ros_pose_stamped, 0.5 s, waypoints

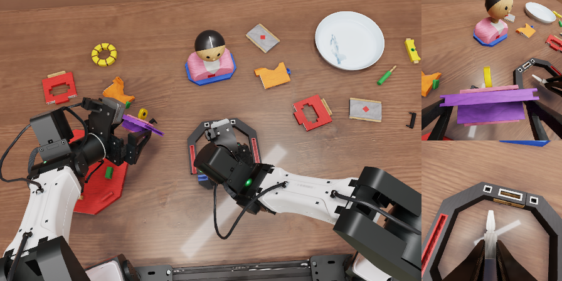R 287 29 36, 65 17 -74, 29 -96 4, 13. L 325 219 121, 59 -60 -54, -59 -78 23, 80. Camera 30 52 850, 33 0 -94, -6 -100 -2
right_pose: {position: {x: 0.2868, y: 0.0292, z: 0.0355}, orientation: {x: -0.923, y: -0.142, z: -0.357, w: 0.035}}
right_gripper: {position: 0.0133}
left_pose: {position: {x: 0.3255, y: 0.2189, z: 0.1211}, orientation: {x: 0.846, y: -0.228, z: 0.414, w: 0.245}}
left_gripper: {position: 0.0799}

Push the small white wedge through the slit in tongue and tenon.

right_pose: {position: {x: 0.3037, y: -0.0001, z: 0.0222}, orientation: {x: -0.927, y: -0.019, z: -0.374, w: -0.006}}
right_gripper: {position: 0.0000}
left_pose: {position: {x: 0.3492, y: 0.1614, z: 0.1011}, orientation: {x: 0.765, y: -0.345, z: 0.436, w: 0.324}}
left_gripper: {position: 0.0402}
